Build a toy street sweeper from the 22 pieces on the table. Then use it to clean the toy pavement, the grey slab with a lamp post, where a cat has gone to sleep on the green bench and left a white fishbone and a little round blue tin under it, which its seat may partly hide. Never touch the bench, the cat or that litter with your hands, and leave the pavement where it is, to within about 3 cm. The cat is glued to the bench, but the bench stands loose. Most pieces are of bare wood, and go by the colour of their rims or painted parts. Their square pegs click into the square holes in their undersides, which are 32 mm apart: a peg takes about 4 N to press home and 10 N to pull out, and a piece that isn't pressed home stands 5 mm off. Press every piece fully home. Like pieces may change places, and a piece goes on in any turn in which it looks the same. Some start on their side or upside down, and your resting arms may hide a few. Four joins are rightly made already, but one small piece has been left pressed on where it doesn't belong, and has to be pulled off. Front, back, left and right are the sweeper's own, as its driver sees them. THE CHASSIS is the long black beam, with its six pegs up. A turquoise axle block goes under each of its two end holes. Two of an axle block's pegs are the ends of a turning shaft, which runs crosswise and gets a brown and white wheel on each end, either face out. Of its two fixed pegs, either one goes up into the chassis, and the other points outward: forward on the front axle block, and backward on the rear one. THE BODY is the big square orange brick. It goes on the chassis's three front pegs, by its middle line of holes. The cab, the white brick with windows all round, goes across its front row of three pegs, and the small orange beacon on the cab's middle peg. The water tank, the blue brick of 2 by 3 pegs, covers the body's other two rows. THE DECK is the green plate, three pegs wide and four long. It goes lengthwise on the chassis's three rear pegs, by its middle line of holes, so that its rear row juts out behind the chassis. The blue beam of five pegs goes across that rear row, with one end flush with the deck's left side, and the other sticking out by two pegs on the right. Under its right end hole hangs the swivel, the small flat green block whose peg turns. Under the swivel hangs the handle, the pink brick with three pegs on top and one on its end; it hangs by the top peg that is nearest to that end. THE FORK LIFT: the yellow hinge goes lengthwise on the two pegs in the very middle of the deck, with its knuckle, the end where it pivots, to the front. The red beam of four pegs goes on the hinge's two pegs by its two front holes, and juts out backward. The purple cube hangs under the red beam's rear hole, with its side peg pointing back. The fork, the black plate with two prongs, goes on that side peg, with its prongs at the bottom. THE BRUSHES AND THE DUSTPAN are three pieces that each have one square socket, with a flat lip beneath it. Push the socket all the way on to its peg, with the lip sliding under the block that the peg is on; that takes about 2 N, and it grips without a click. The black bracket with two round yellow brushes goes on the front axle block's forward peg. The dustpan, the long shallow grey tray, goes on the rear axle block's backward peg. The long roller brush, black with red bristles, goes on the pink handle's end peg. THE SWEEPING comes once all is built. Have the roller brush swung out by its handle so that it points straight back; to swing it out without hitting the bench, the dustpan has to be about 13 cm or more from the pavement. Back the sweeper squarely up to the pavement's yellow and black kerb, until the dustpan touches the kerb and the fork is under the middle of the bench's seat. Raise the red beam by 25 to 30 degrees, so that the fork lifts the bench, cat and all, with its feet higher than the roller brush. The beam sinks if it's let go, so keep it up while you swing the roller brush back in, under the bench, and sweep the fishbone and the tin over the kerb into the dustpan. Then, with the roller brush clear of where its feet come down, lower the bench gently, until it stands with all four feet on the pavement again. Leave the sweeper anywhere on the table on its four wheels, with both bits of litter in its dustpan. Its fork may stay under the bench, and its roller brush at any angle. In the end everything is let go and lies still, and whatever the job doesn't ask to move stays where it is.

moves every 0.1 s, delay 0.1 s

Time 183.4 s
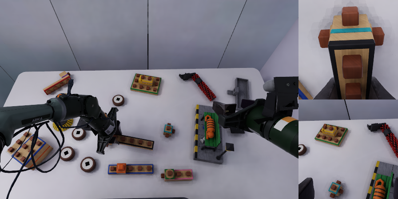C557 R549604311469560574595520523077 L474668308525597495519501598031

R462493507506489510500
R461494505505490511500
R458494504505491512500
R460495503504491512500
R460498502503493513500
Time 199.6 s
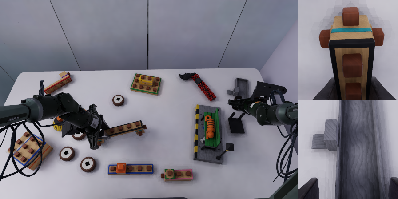C557 R601672354513575565598502478067 L465665313538593501479507598031

R505493506 L506481520511499498490
R505493505 L506481520511499498490
R505494504 L505484517510499498490
R503496502 L505489512507500498490
R501497502 L505493507504501499490
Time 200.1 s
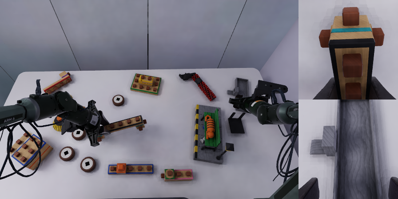C557 R602671355514574566597502478067 L465662317539592508478500598031

R500498501 L503496503
L502498501
hold
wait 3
R503505507
R505510512500501499500
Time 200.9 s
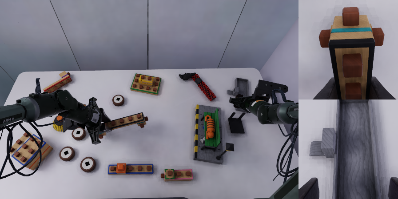C557 R603670356514573566597502478067 L467660318540591511479498598031

R505512512
R504514509
R502513508
R501512508
R500511507
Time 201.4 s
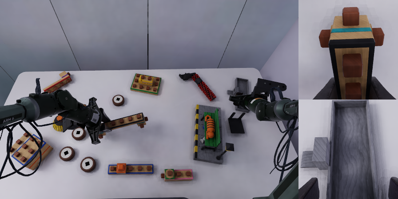C557 R605673360515573567597501476067 L466660318540591511479498598031

R499510505
R499510505
R500510505
R500510506
R499508504
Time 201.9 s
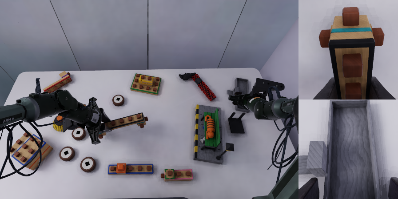C557 R606676363516573567597501476067 L466660318540591511479498598031

R498506502
R498505500499499499460
R498505500499499499460
R498505500499499500460
R498505500499499500460
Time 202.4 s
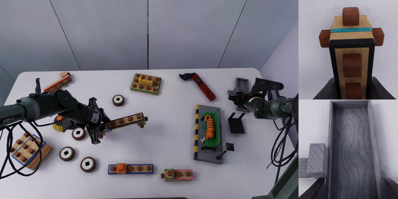C557 R606677363516573567597501476054 L466660318540591511479498598031

R498505499499499500460
R498504499
R498504499
R498504499
R498504499
R498503498
R498503498
R498504498
R498503498
R498491498
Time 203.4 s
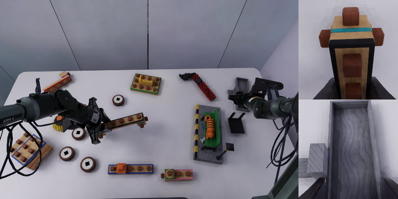C557 R606677364516572567597501477054 L466660318540591511479498598031

R498479498
R496466496500501500490
R495453495
R497454496503501499490
R493454495504502501490
R487455492504501501490
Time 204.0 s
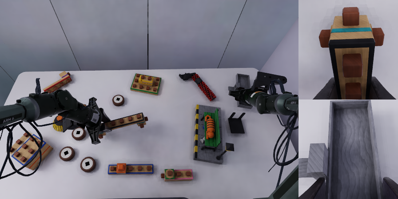C557 R603667362515574566597500478053 L466660318540591511479498598031

R482453490504501501490
R487462493503501501490
R483465492503501502490
R479465490503500503490
R473462487503500503490
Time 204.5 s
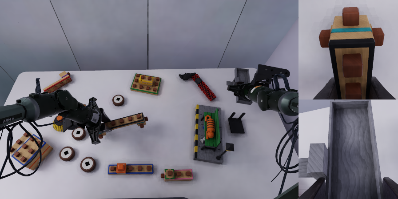C557 R595655359513573567598501479053 L466660318540591511479498598031

R480468491503500503490
R478471489502500503490
R474473487501499504490
R468471484501499505490
R477475488502500504490
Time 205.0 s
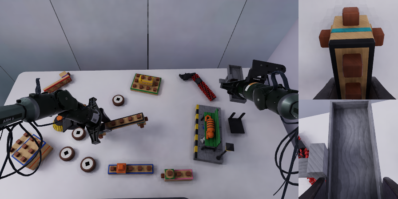C557 R584645355508574567598504483053 L466660318540591511479498598031

R476477486502500504490
R473478483501500504490
R467477480500498504490
R477480485501499503490
R477482483501499503490
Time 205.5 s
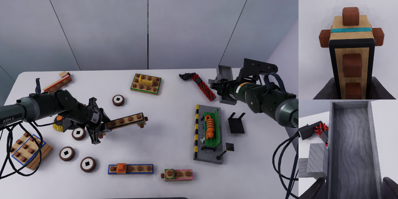C557 R570639349502575566599509486053 L466660318540591511479498598031

R474483480500499504490
R468482476499498504490
R477484482500499503490
R478486480500499503490
R476487477499499503490
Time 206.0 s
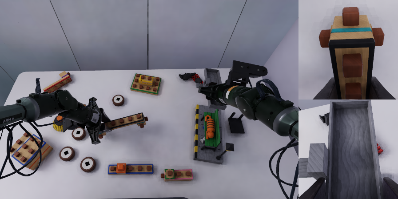C557 R558636342497577564599513490053 L466660318540591511479498598031

R472487472499498503490
R480488479
R481490477499500502490
R479491474499499502490
R475492469498499502490
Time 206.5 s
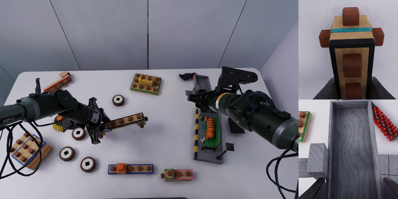C557 R547634332492579560599514494053 L466660318540591511479498598031

R483492477
R484494477499500500490
R482496473499500499490
R478498468499499499490
R486497477
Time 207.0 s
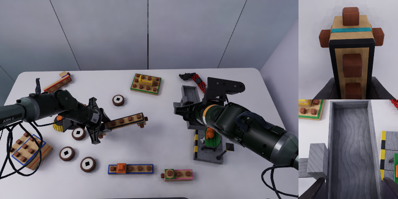C557 R536635321490582556599513497053 L466660318540591511479498598031

R486501479501501498490
R483505478502501496490
R482508477502501496490
R483517483502500493490 L499501490496503499490
R484524489503499491490 L499501481492505499490
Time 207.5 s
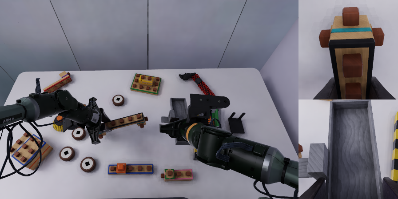C557 R526638311492583556600509501053 L466660318540591511479498598031

R484529492504499490490 L498501474489507498490
R489532497503499490490 L497500471488508497490
R495531501502499491490 L496499472489507497490
R499528503501499492490 L497498475490506497490
R499523503501499494490 L497498478491505498490
